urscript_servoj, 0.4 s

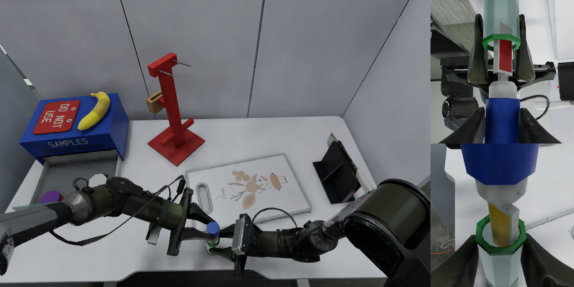R joints 38 110 -20 -45 -61 4, 175 2 63, 15 90 -41, 99 -17 -1, 33. L joints -26 88 -39 -79 56 -51, 178 14 153, -13 -85 -51, 99 -16 2, 28. Camera -11 -10 699, 63 2 -78, 1 -100 -2
servoj([0.6588, 1.9274, -0.3516, -0.7860, -1.0717, 0.0673]) # right
rq_move(171) # right
servoj([-0.4511, 1.5432, -0.6821, -1.3731, 0.9807, -0.8837]) # left
rq_move(184) # left

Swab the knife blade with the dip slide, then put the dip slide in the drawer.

servoj([0.6594, 1.9274, -0.3516, -0.7857, -1.0675, 0.0673]) # right
rq_move(255) # right
servoj([-0.4540, 1.4388, -0.7932, -1.2252, 1.0425, -1.1553]) # left
rq_move(211) # left
